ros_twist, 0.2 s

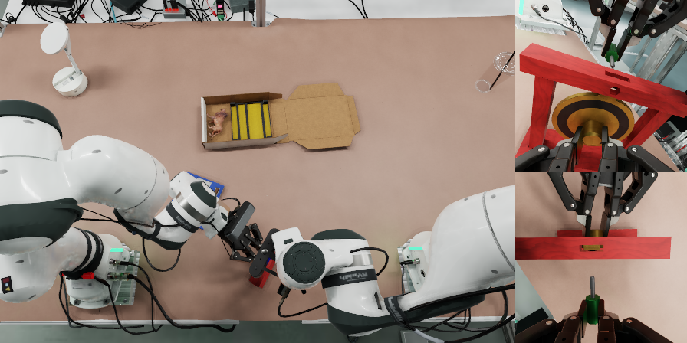R -64 -68 150, -1 -1 -100, 87 -49 0, 16. L -18 13 81, -57 -68 -47, -82 45 35, 24. Camera -91 14 1037, 34 1 -94, 0 -100 -1

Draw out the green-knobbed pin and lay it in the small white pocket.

right_twist: {linear: {x: 0.002, y: 0.001, z: -0.001}, angular: {x: 0.00, y: 0.00, z: 0.00}}
right_gripper: {position: 0.000}
left_twist: {linear: {x: 0.000, y: 0.000, z: 0.000}, angular: {x: 0.00, y: 0.00, z: 0.00}}
left_gripper: {position: 0.000}
